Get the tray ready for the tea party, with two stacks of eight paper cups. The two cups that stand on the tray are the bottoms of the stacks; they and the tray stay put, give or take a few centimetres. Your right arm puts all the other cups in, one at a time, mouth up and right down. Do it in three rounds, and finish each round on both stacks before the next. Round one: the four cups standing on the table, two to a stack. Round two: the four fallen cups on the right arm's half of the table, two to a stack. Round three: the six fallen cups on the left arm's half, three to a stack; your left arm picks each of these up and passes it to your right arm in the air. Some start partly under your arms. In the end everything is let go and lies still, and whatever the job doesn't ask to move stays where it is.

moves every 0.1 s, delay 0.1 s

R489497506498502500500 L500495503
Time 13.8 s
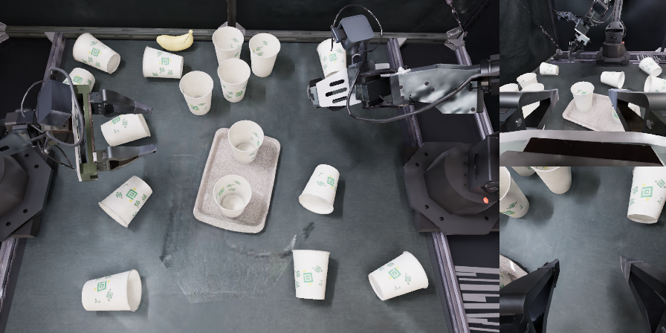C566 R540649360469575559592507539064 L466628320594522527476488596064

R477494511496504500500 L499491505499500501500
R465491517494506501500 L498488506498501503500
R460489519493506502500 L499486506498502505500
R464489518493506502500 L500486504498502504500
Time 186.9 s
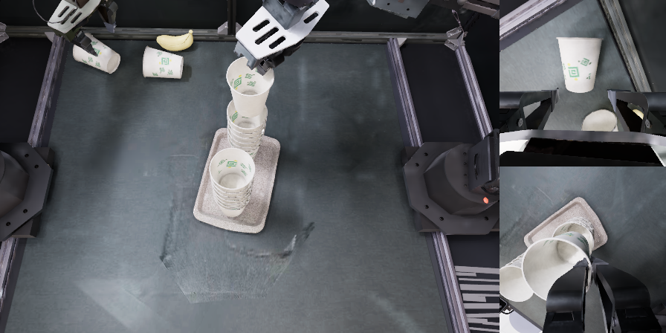C566 R505613341471595511568512573002 L422658396494600505452501412062

L493511496498500503500
L493510496498501503500
L494508497498500503500
L496505498
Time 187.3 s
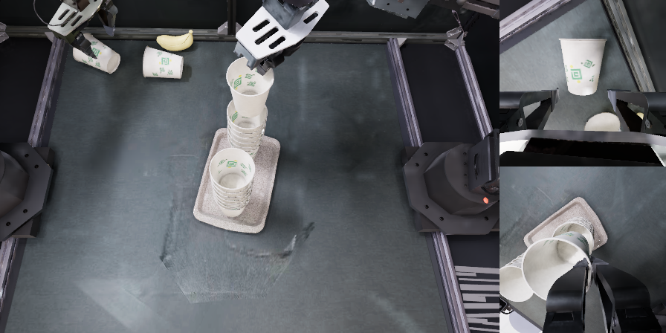C566 R505613341471595511568512573002 L420660395492600504452499413062

L498503498
hold
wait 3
R502508500498500500500 L498510499499500500500
R504517502497501500500 L497520497498500501500
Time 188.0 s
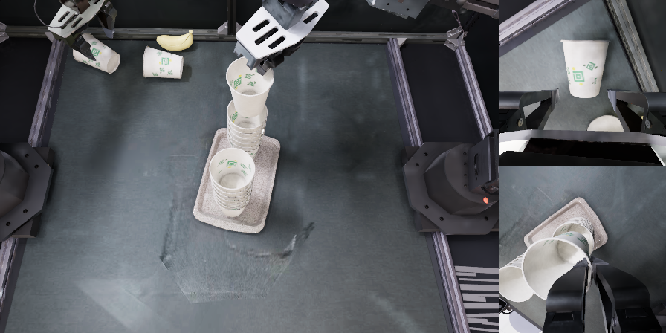C566 R505614341470595511567513573002 L420662395490599503452498413062

R504524501497501500500 L497525499
R502525501497501501500 L498524501
R502524500 L498521503
R503523501 L497518503
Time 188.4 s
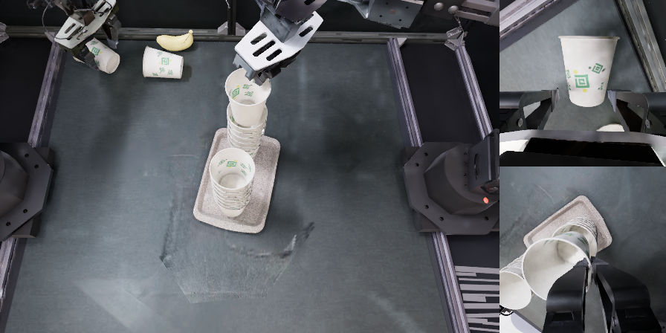C566 R504622340469595508567516573002 L420670394490599501451496413062

R503521501 L498513505502499499500
R504521502 L498510505
R504519502 L499506503
R503518502 L499502503
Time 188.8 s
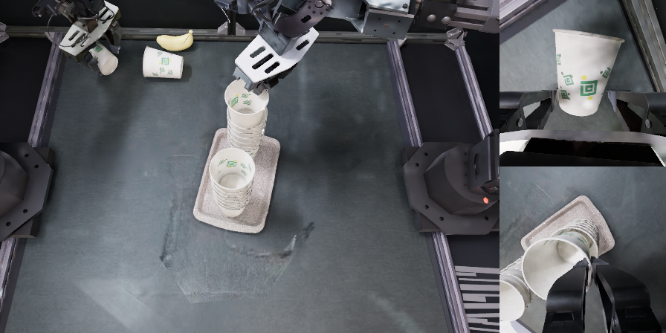C566 R504628340468595508567516573002 L419674395490599503451497413062

R502515503500501500500 L498501501500500499484
R502513502 L498500501500500499484
R503510502 L498500501500499499491
R504507502 L498500501501499499492
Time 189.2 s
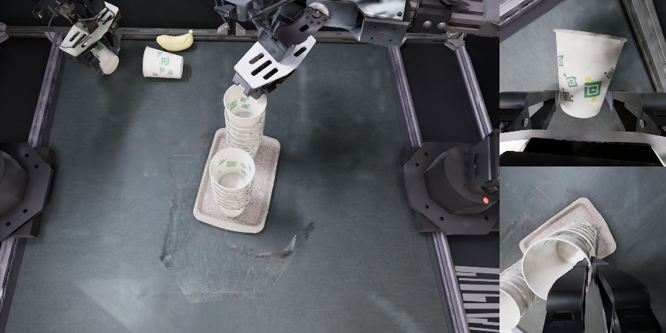C566 R503630340467594508566517573002 L419675395490600503451498413055

R504506501500501499525 L500490503501500499492
R504506502500501498525 L501481504502500499492
R504505501499501499517 L508468503504503499490
R503504501 L517458502506507499490
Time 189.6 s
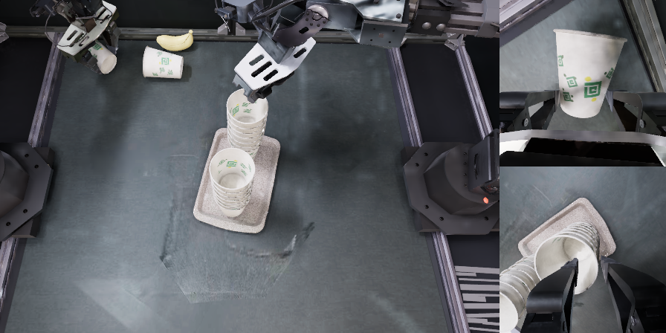C566 R504631340468594508567517573025 L419670395490599504451498413055

R503503501 L517465501506507500490
R500493501500500500500 L524470494507512501490
R497484501501500501500 L528472489508516503490
R495469502501500503500 L533472488511519504490
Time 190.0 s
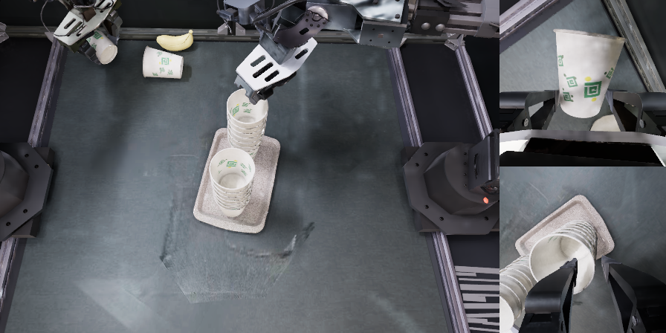C566 R505631341469595508567516572025 L424662393489599510442501419055

R493457504501500504500 L534473488512519504490
R495463504501501504500 L525480493510514502490
R499464513499503505500 L521483494509512502490
R502462522497505506500 L519483494509512502490
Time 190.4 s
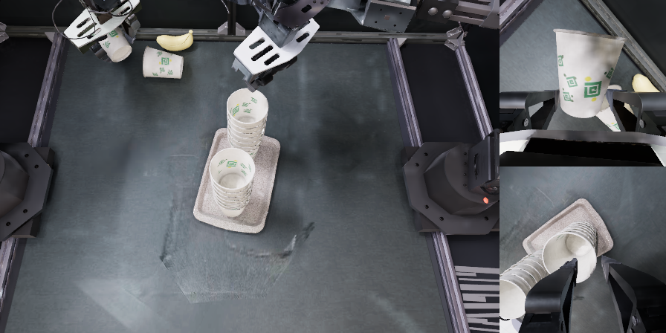C566 R503622342468594508568517572025 L434655390487596523427506431055

R504461528496507506500 L522483492509513503490
R503461530495507507500 L525482491510514503490
R501461530494506509500 L526481491510515502490
R500467527494505508500 L524482492509514502490
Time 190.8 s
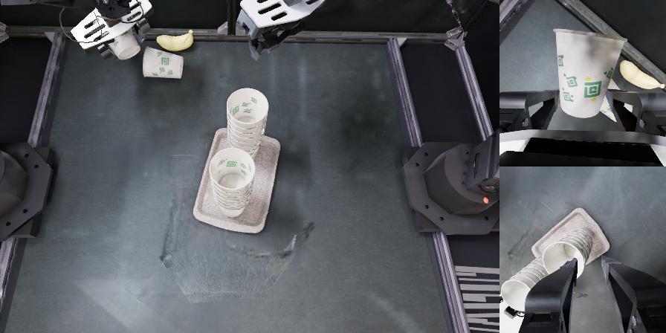C566 R505610353463593504572526564025 L441651387487593534417509445055

R498470530494506508500 L524482491510514502490
R496472531493506509500 L526481491511514502490
R496476529493505509500 L524482491510513502490
R492481532493506509500 L526482490510514502490
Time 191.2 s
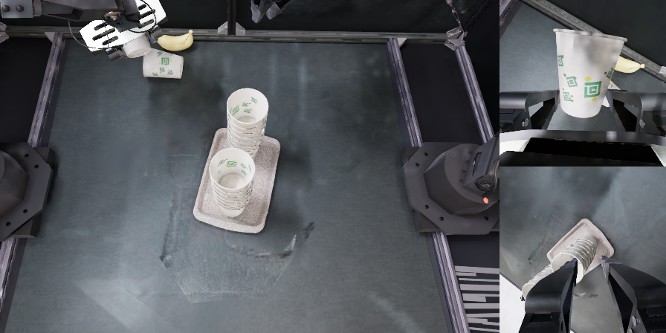C566 R504602365455589499575538554025 L450646384490588546408510461055

R486487534492506509500 L527480490511515502490
R487489528493504508500 L525480492510513501490
R484493524493504509500 L528478490511515501490
R477496519492503510500 L532475489512517501490
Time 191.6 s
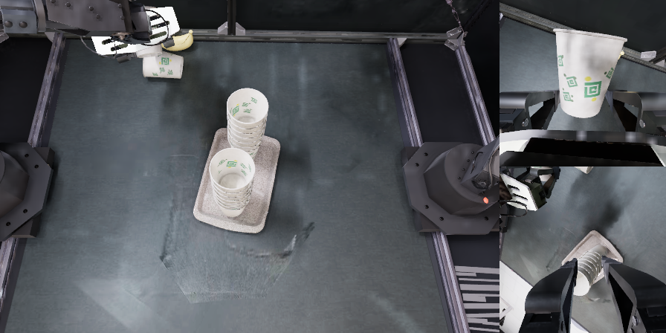C566 R501602375449586494575548545025 L456643381493583555403508475055

R482495512495501508500 L537472485514519501490
R490493505498500505500 L539471483514520501490
R496490501500500504500 L539470484515521501490
R497490500501500503500 L537470484515520502490
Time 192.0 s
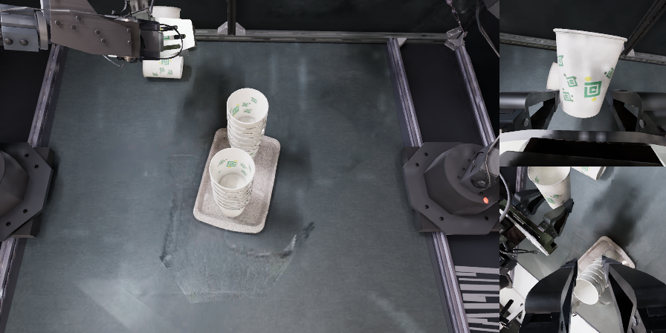C566 R497603377445583490574553541025 L467636375503574567400506498055

R498491500501500503500 L536471484515520503490
R498490500 L537473483515520503490
R499491500 L535476483514519502490
R499493500 L531478485512517501490
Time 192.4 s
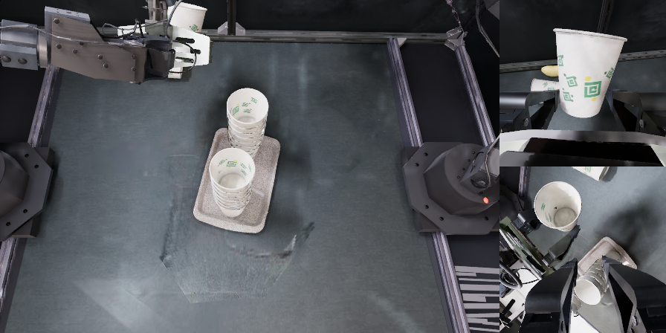C566 R496602377444582490573555541025 L478629370516563576402499521055

R500495500 L527481486510514501490
R500495499 L519486491507509500490
R501496499 L516485494505507500490
R501496499 L515484496505506500490
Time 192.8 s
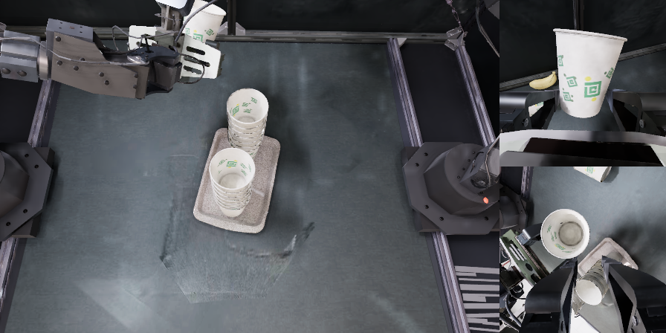C566 R496602377443582490573555541025 L484626367524557578405495532055

R501498500 L515484497505506500490
L514485496504505499490
R500498499 L514485496504505499490
L513486496504505499490
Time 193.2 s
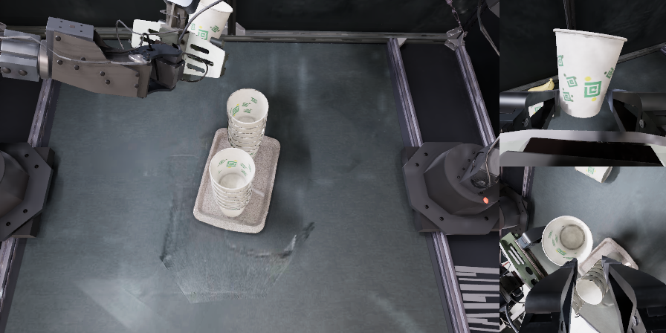C566 R496601377443582491572555542025 L486623367526555580407492536055

L513487496504505500490
L512487496504505499490
L511488495503504498490
L509491495502503498490
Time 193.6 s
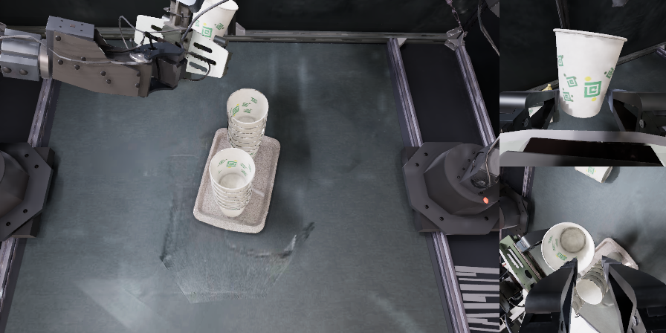C566 R496601377443582491572555542025 L488621367529553580408490539055

L507492496
L507492496
L506493496
L506493496
L505494496
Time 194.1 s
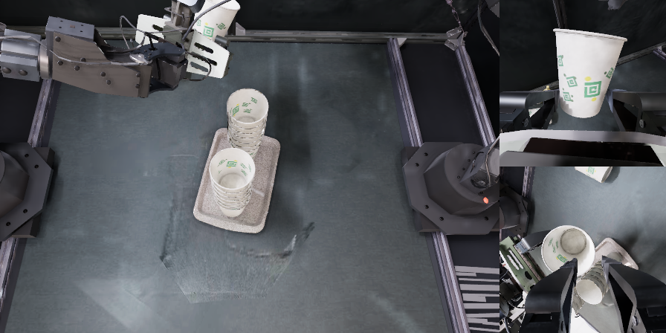C566 R496601377443582491572555542025 L489620366530552580409490540055

L503495498
L502497500
L501499500
hold
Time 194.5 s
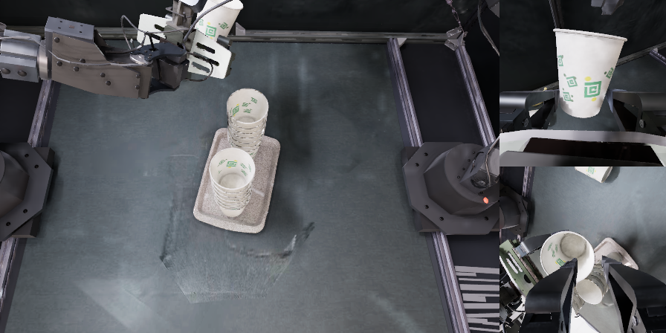C566 R496601377443582491572555542025 L490619365531551580409491541055

hold
hold
R501508495
R502515489
R499522488
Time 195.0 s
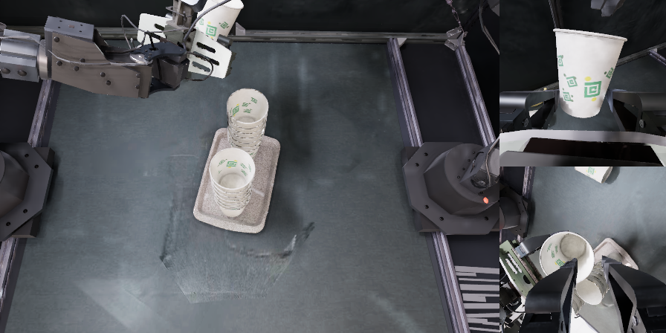C566 R496603376442581492572555541025 L490619365531551580409491541055

R493524488
R491525489500499500500
R490524490
R492519493
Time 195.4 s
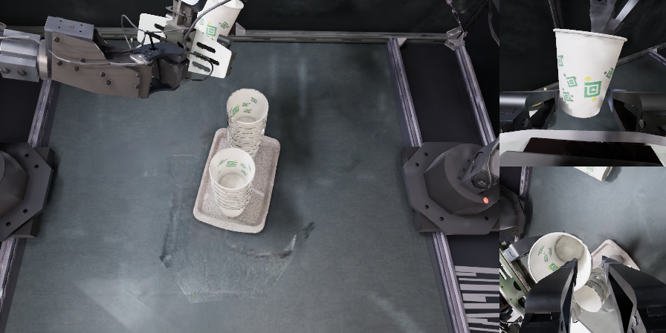C566 R494608374442581492572556542025 L490619365531551580409491541055

R492515494500500500500
R495512495
R498511496
R500510497499500499475
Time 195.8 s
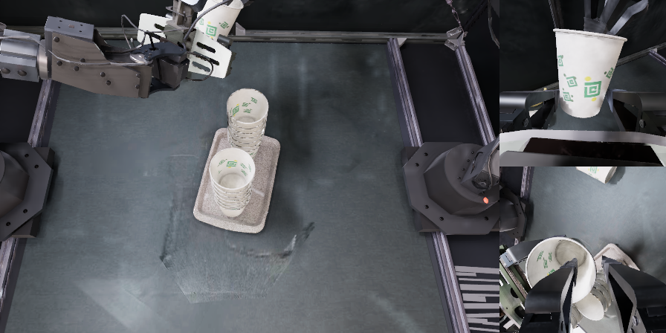C566 R492610373441580493571556542025 L490619365531551580409491541055

R500509496499500499475
R500507497499500499488
R500507496
R499505496
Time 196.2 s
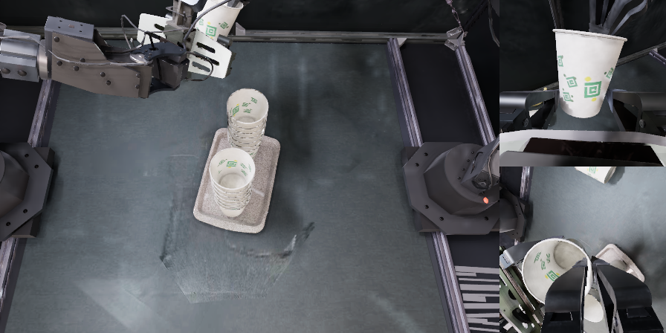C566 R492611373440580493571557542003 L490619365531551580409491541055

R500505497
R499504497 L499499500500500500514
R499504497 L499499501500499500509
R499504497 L500500500500500500506
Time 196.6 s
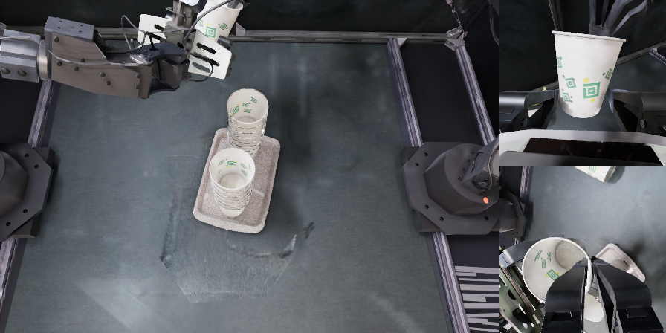C566 R492612372441580492571556542002 L490619365531551580409491541062

R500501502
R501500505
R501500505
R501500504 L497495492
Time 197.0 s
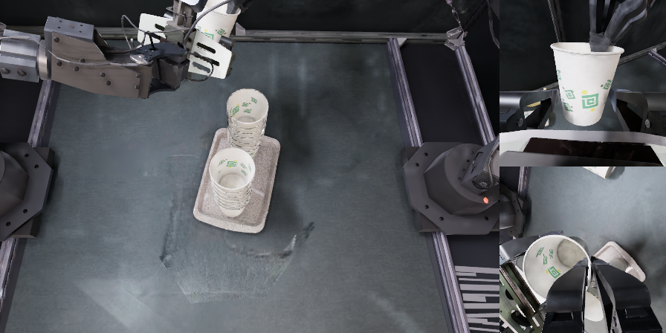C566 R492613371442581492571556543002 L490619365531551580409491541062

R501499503 L496490483500501499500
R501498503 L491483473
R501498503 L487480466499502499500
L486485469
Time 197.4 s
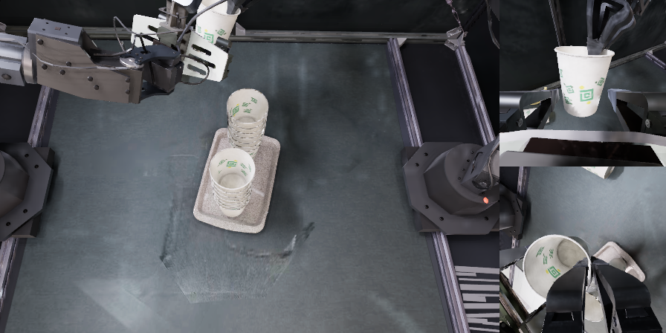C566 R492613372442581492571556542002 L488613358533550580409493542062

R506500504502500499499 L476498481494498503500
R511500506503500498499 L465509491489494504500
R512499505503500498499 L467511498490494504500
R519496499504499497499 L467516507489493505500
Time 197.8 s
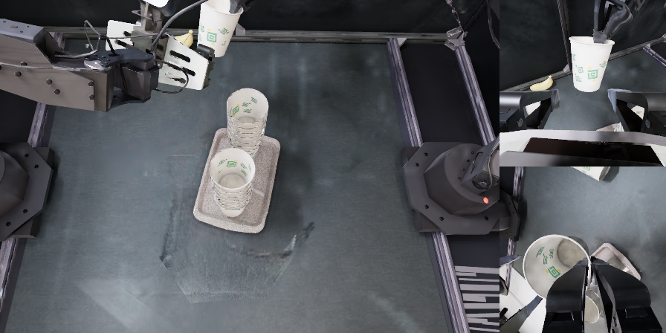C566 R494614374444582494573553543002 L480612352529558576408495539062

R527493494506498496499 L466522513487492506500
R529491492507498496499 L466524517487491505500
R526489483507497495499 L468524521487491505500
R524488475508496495499 L471525523486492505500
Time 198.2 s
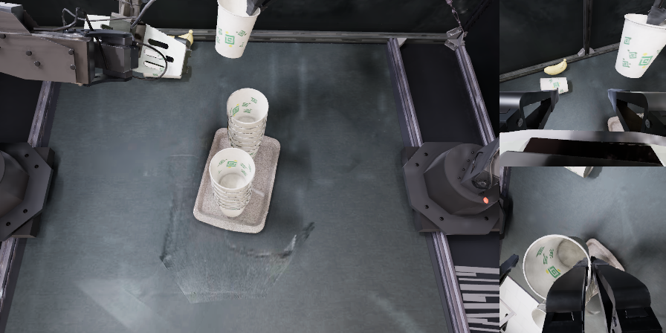C566 R503613373448586499575546547002 L469618358520570569405496531062

R522486466508494494499 L471526526486491505500
R513489472505495496499 L480519518491493503500
R510492470504496496499 L483521518490494503500
R511492467504497496499 L485525520487494503500
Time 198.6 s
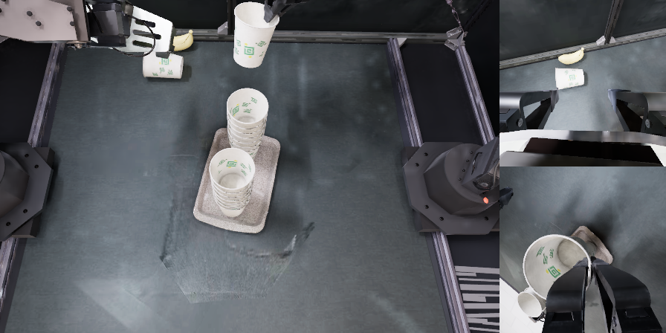C566 R509609364453588502575538555002 L462624365512578561403496524062

R512490460505496495499 L483529527486492504500
R508490456505495496499 L486530531485491503500
R506492455506495496499 L492529529485492502500
R505494458505496496499 L494529529485492501500
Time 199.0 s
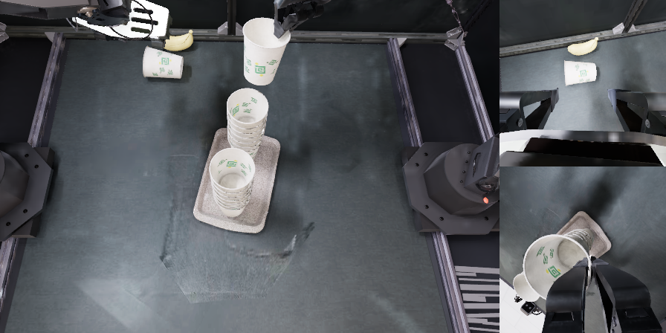C566 R512605351457590506574531560002 L456633376504588547401495516062

R502495458505496496499 L497531529485493501500
R500496459505496497499 L501532529485493501500
R498498459505496497499 L502532529486493500500
R499499471504497498499 L502522519491495500500
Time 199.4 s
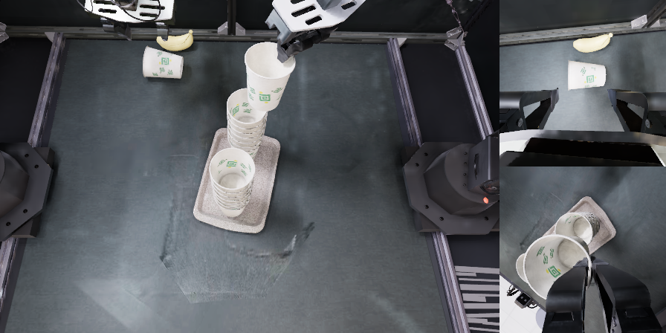C566 R511603336460591510572525565002 L455643386499595532400496509062

R497500474504498498499 L502522520491495500500
R493500473505499498499 L503525523489495500500
R489501465505497498499 L503530528487493499500
R490500473504497499499 L500522521491494499500
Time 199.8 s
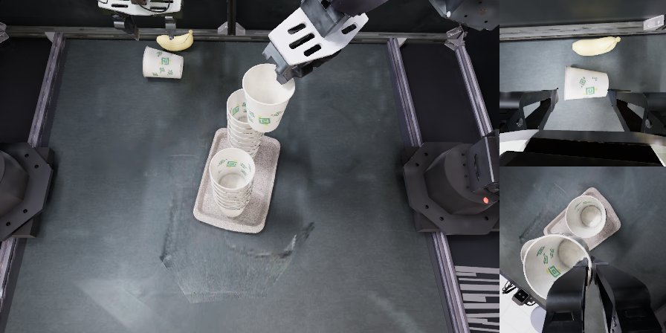C566 R510604326461591513571520568002 L455651394497598521400497504062

R486502476504498500499 L500520513492496499500
R483503479505500500499 L503518506493498499500
R482504477505500500499 L503518504492498499500
R484503479505499500499 L501516505493498499500
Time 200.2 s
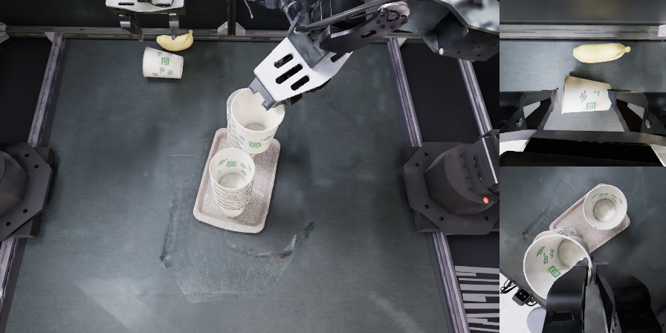C566 R506605318462591517570517570002 L456658398497599512400497501062

R488502485504499500499 L500511504495498499500
R489502491504501500499 L501506502497499499500
R490503493503502501499 L501503500
R490502493503501501499 L502501499
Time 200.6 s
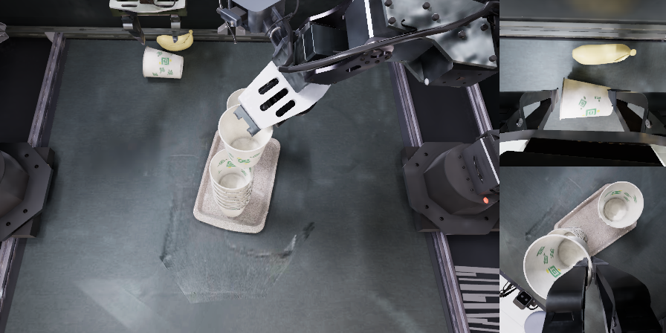C566 R503606314462590520570514570002 L455660399497600508400497500062

R491502493503501501499
R491501494503501501499
R491501493503501501499
R491502494503501501499
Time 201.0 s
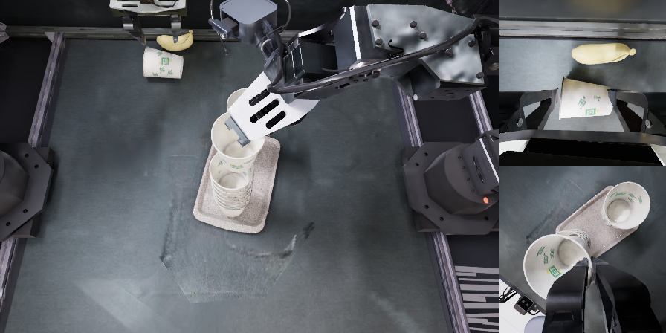C566 R500607313462590523571512570002 L456661399498600508400498500062

R493501494
R496499497
R497498498
R498499499
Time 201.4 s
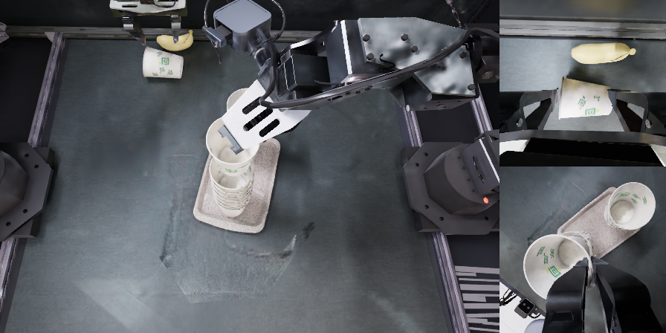C566 R499608312462589524571512569002 L456661399498600507400498499062

R498498499
R498498498
R498499498
hold
hold
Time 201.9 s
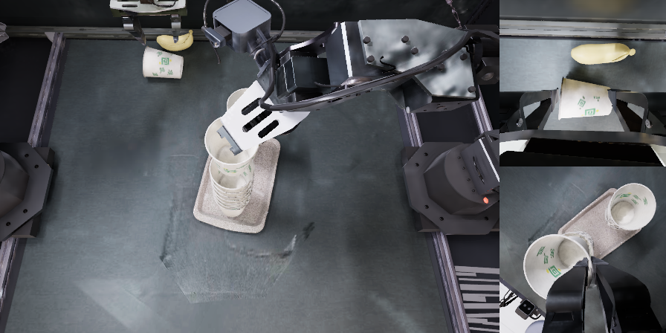C566 R499607311461589525571512569002 L456661399498600508400498499062

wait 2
R501501502497500500499 L502496498501497499500
R501502504494501501499 L505491496502496499500
R502508501494500500499 L507484494503491499500
R504515500495500499499 L509479491503488498500
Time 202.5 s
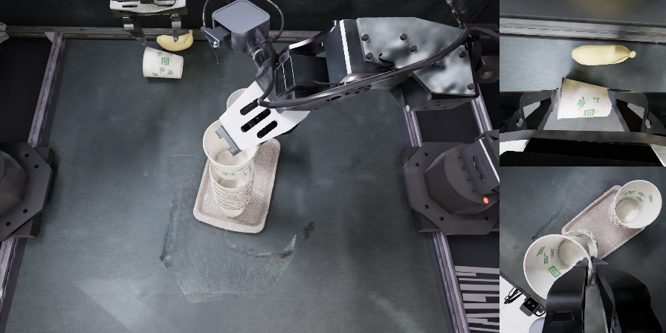C566 R498608311461590521571516568002 L455660399498600508400498493062

R506521499497499498499 L511477490504485498500
R506524501 L510478491504483498500
R505523502 L507485492503482498500
R504521503 L506488493503481498500
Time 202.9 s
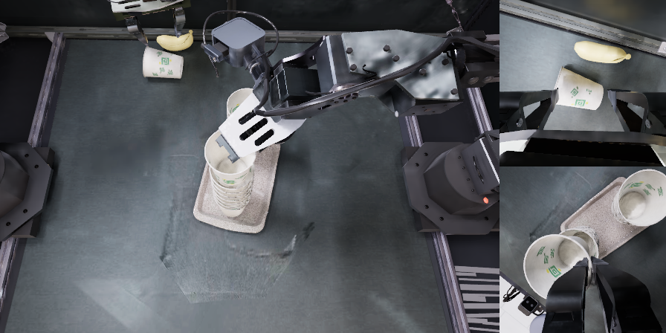C566 R498616310462591518571516569002 L458655397497599510404500471062

R504519503 L505493493503481498500
R504517504 L504497491503481498500
R504516503 L503498491503481498500
R504514504 L503500490502481499500
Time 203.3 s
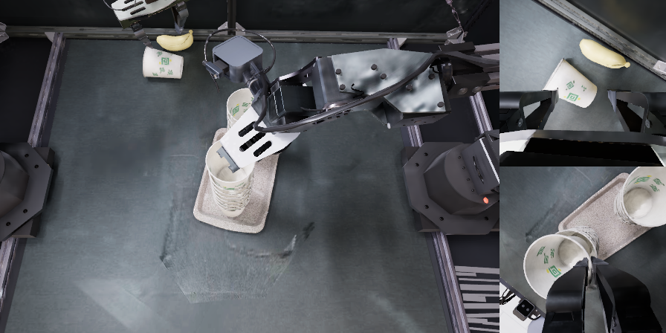C566 R498623310461591518570516569002 L459655396497599512417504445062

R503512504500501501499 L503499491502481499500
R502510503 L503500490502481499500
R503506504 L502501490502481499500
R504503503 L501502490503481499500
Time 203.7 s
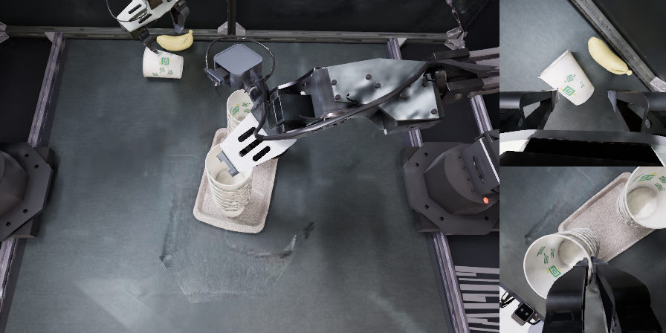C566 R498625310460590518570518569002 L459655395495599513432507427062

R504503504500500499524 L501503490503481498500
R504503503500500499524 L501503489502481499500
R504502504500501500517 L501501490502481499500
R504502502 L501502490502481499500
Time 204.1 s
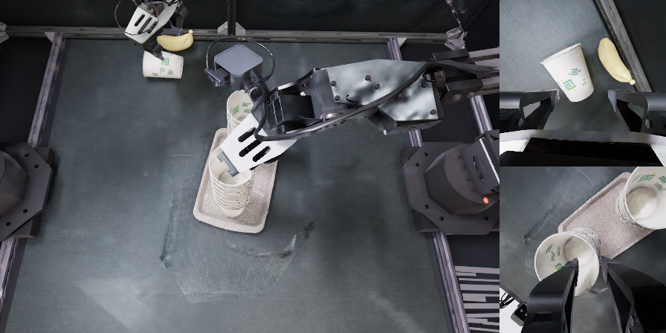C566 R498626310461590518571517569024 L459657394494599515453511412062

R501493502 L501502490502481498500
R499485501500500502500 L500504489502481499500
R497477501 L500506490502484499500
R494472500500500503500 L499508492501487500500
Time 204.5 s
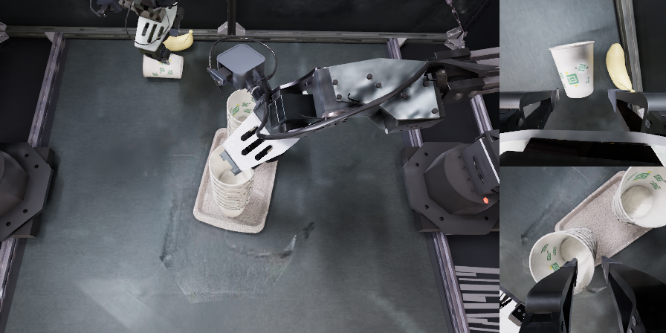C566 R499624311461590518571517568025 L459658392493598516477514404062

R495472499 L499508493501490500500
R496477499 L498509493500493501500
R498480499 L498507493500497501500
R499483499 L497507493
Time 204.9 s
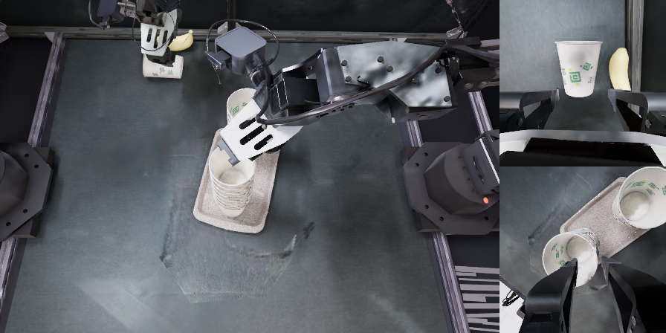C566 R498617311461590519571517568025 L459659392494598517487516402062

R500485499 L497505493
R500484499500499501500 L498504494
R500485500 L497505494
R500485499500499500500 L499503495
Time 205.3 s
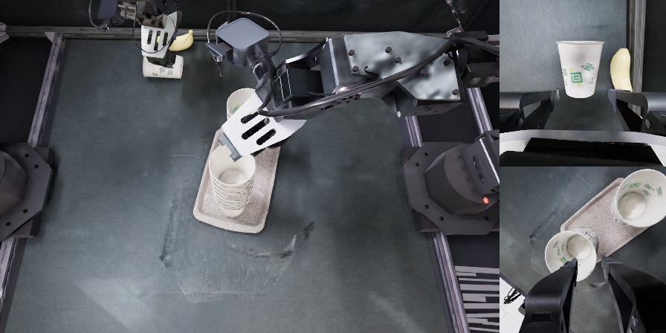C566 R499614311461590519571517568025 L459660391493598517487516402062

R499487498 L498502497
R499490499
R498493499
R497495499
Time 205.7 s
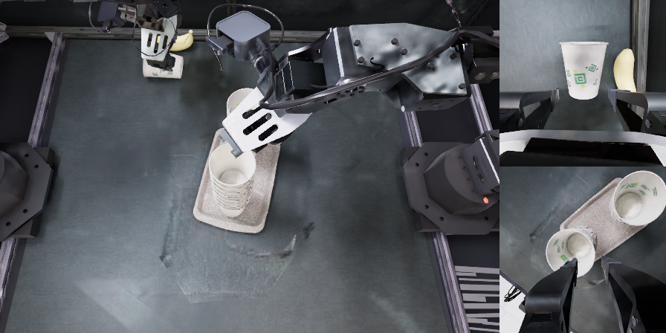C566 R499613311462590519572516568025 L458660390492598517486515402062

R498495499
R497494499
R498496499
R499498500
